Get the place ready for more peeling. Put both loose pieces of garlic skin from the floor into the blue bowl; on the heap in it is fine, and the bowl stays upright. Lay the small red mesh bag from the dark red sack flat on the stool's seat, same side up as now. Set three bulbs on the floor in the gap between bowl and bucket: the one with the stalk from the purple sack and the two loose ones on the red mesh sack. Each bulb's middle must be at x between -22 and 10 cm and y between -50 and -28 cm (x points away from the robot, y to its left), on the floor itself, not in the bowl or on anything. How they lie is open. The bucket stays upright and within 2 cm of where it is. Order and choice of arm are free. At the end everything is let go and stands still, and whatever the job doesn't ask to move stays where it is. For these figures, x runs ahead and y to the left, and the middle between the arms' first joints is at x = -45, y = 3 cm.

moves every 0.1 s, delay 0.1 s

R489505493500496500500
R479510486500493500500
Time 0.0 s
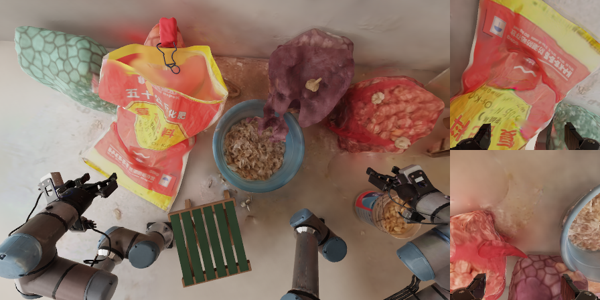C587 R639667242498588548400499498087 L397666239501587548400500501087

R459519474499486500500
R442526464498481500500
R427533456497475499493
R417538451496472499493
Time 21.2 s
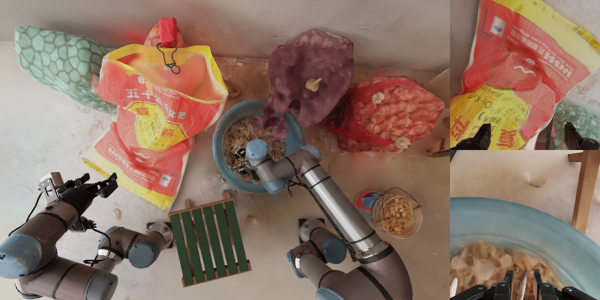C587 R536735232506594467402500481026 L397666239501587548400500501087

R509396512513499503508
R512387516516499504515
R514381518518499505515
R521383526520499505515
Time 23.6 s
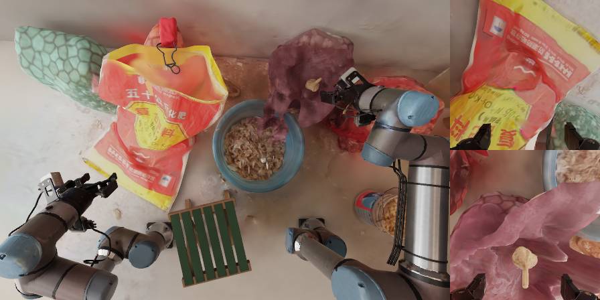C587 R603675316488587548403501475088 L397666239501587548400500501087

R500505505
R500502502
hold
hold
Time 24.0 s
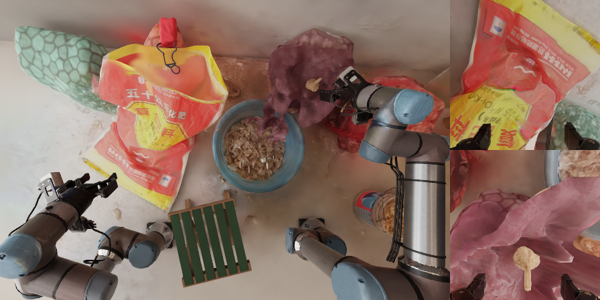C587 R603677318488587548403500475088 L397666239501587548400500501087

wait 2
R496512506
R493524511
R488538519
R485549524
R485553527
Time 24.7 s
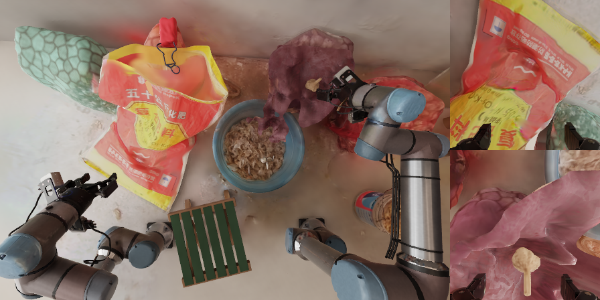C587 R601683321488587548403500476088 L397666239501587548400500501087

R487555528
R489549525
R491544522
R494531516
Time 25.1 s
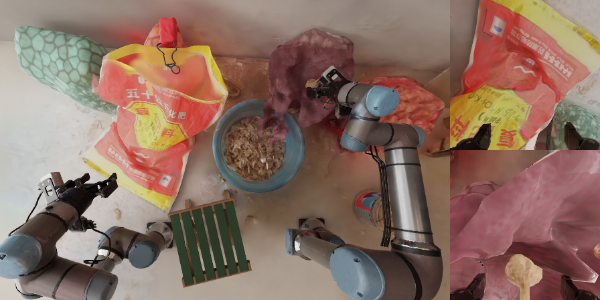C587 R598695327488587548403500476088 L397666239501587548400500501087

R496521511
R497512506500499500460
R498507503500499500460
R499504502500499500460
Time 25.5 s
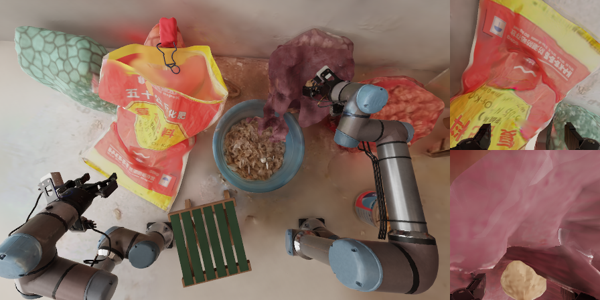C587 R598700330488587548403500475088 L397666239501587548400500501087

R499502501
R499501500500500500460
R499501500500500500460
R499500500500500500460
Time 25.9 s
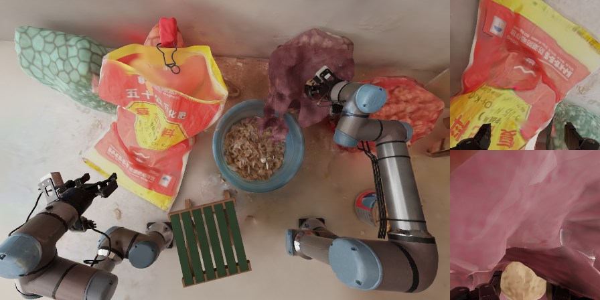C587 R597701330487587548403500475054 L397666239501587548400500501087

R500500500500500500460
R500489500500500500460
R500478500
R500461500
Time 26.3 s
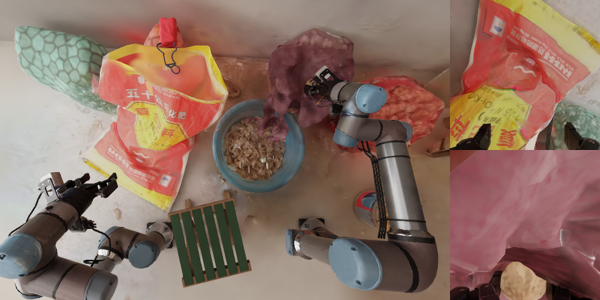C587 R597700330487587548403500475054 L397666239501587548400500501087

R500446500
R500443499
R500446499
R500460499
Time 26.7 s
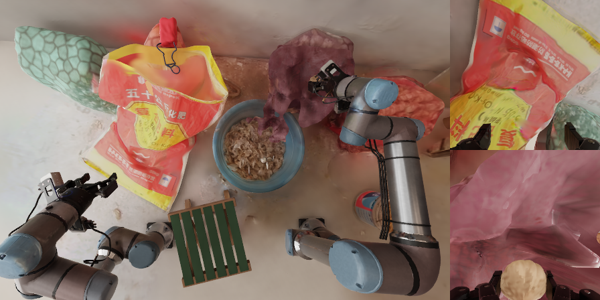C587 R597691330487587548403500475054 L397666239501587548400500501087

R500473499
R500483499
R500490499
R500494499
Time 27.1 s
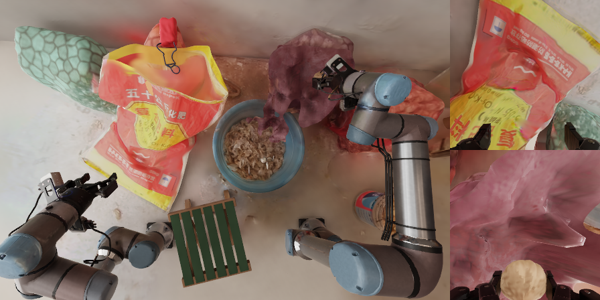C587 R597683330487587548403500475054 L397666239501587548400500501087

R500497500
hold
hold
R500503500
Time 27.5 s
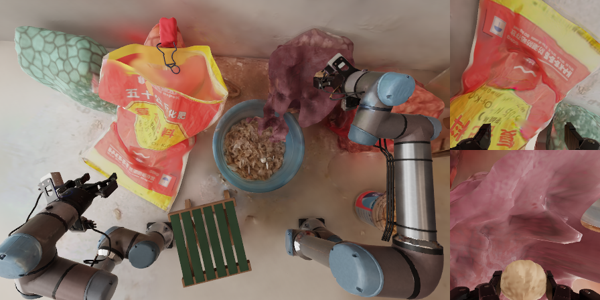C587 R597682330487587548403500475054 L397666239501587548400500501087

R500503500
R500503500
R500502500
hold
hold
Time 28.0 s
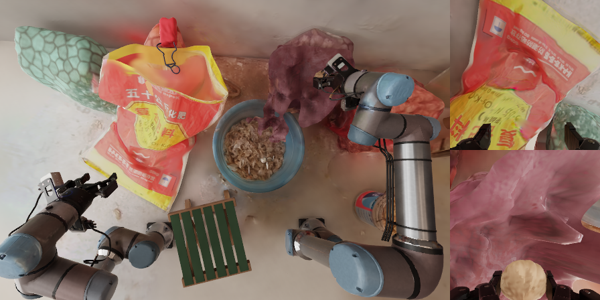C587 R597682330487587548403500475054 L397666239501587548400500501087

hold
R508495489
R516489477
R530481455
R541474437
R550472420
R555471408
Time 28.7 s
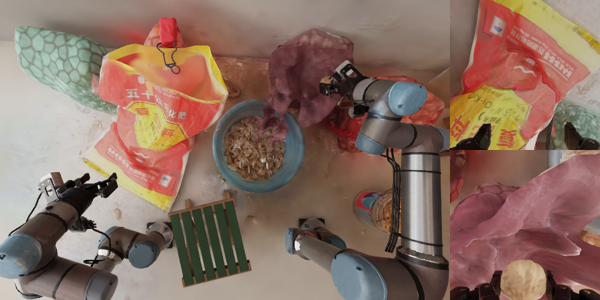C587 R605677319488587548403500475054 L397666239501587548400500501087

R558477400
R560482396
R556497398
R552511400
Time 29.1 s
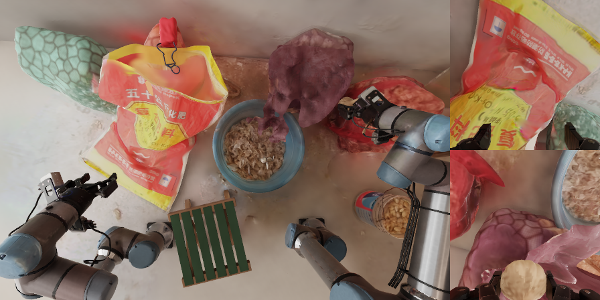C587 R619672295488587548403500475054 L397666239501587548400500501087

R543535407
R535556413
R526578427
R519595439
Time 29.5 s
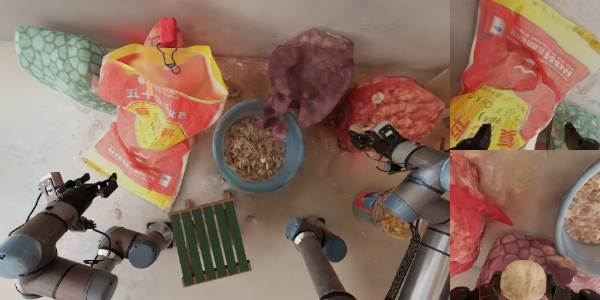C587 R629681272487587548403500475054 L397666239501587548400500501087

R512607456
R506615469
R501619480
R498621487
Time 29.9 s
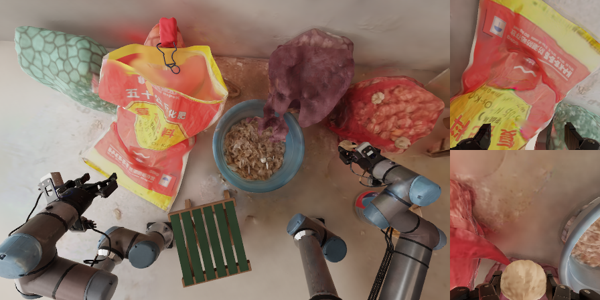C587 R631707262488587548403500475054 L397666239501587548400500501087

R496623492
R494623494
R493619496
R492615496
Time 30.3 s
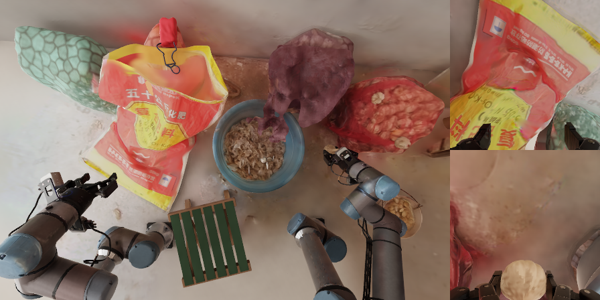C587 R631737261487587548403500475054 L397666239501587548400500501087

R493600496
R494587497
R496567497
R497552498
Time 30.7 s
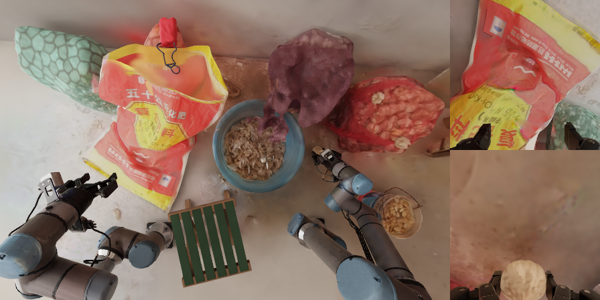C587 R629760261487587548403500475054 L397666239501587548400500501087

R498534499
R499520499
R500511499
R500505500
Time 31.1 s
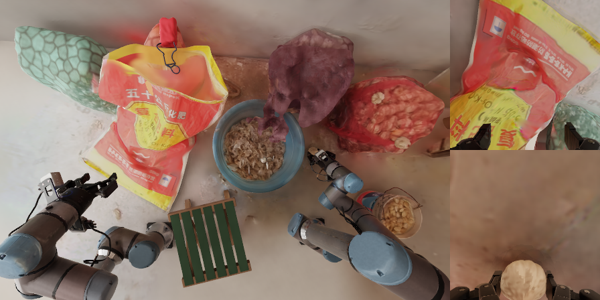C587 R629768260487587548403500475054 L397666239501587548400500501087

R500504500500500500523
R500503500500500500523
R500503500500500500523
R500502500500500500523
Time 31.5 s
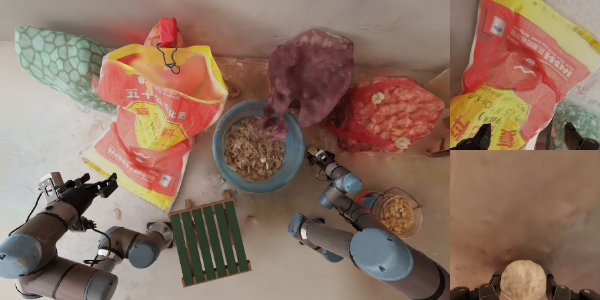C587 R629769260488587548403500475057 L397666239501587548400500501087

R500501500500500500519
hold
hold
hold
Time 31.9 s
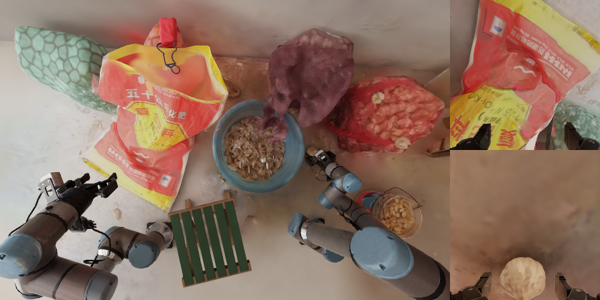C587 R629769260487587548403500475076 L397666239501587548400500501087

R502489494
R504477487
R506462480
R507450475
R508441475499500500500
R507435477498500499500
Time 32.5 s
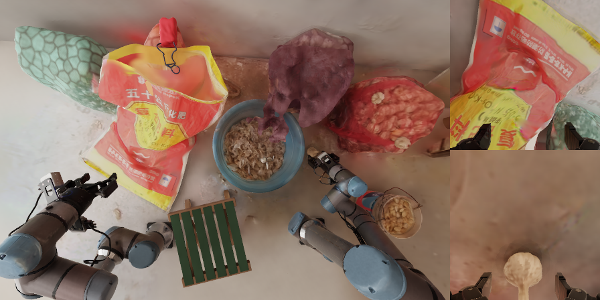C587 R630760256487587548403500475076 L397666239501587548400500501087

R507422485496501499500
R507409493494502499500
R507398499493503498500
R506390503492503498500
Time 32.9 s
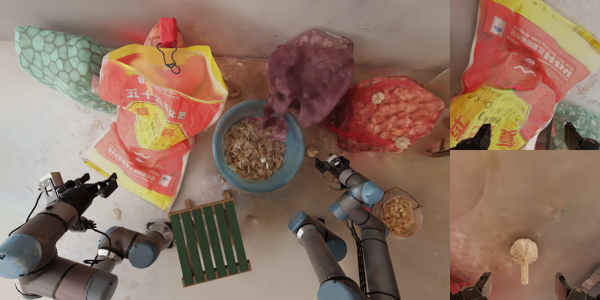C587 R633741253488589545403500476076 L397666239501587548400500501087

R506386505491503498500
R506384507491503498500
R510385514490503498500
R513386521490504498500
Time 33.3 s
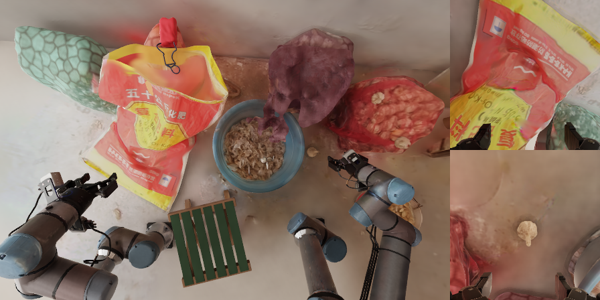C587 R635715255491592538402499479076 L397666239501587548400500501087

R521394534489504498500
R528401545488504498500
R538417559488504497500
R545430570488504497500
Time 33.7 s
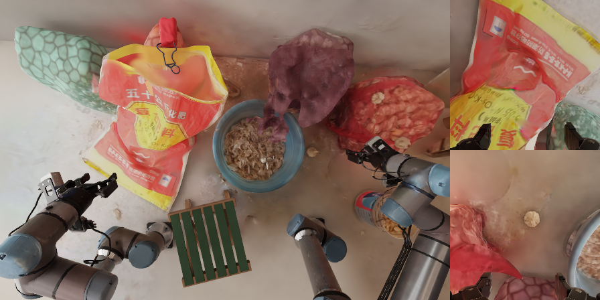C587 R640689263493595530402499482076 L397666239501587548400500501087

R551448581489504497500
R556461588489504498500
R558473592490503498500
R560480594490503498500
